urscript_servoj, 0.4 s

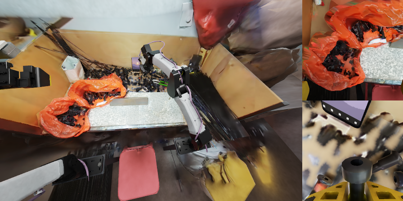R joints 18 157 150 -51 0 -5, 608 -96 57, 51 17 -85, 38 -92 5, 18. L joints 13 77 96 -83 5 11, 274 342 308, 46 0 -89, 1 -100 0, 94. Camera 8 -6 550, 51 -16 -85, -18 -98 8
servoj([0.3133, 2.7392, 2.6136, -0.8870, -0.0020, -0.0892]) # right
rq_move(207) # right
servoj([0.2210, 1.3423, 1.6828, -1.4481, 0.0959, 0.1923]) # left
rq_move(0) # left

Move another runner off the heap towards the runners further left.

servoj([0.3462, 2.8097, 2.5732, -0.6093, -0.0071, 0.1902]) # right
rq_move(255) # right
